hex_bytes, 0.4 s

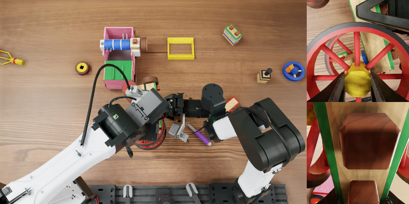R -1 777 243, -99 10 6, -10 -99 1, 31. L -30 725 173, 14 96 25, 98 -11 -14, 28. Camera 905, -1 95 32, 100 1 0

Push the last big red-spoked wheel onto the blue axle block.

800800800800800800FFF7E87FA8338037ED800FFF
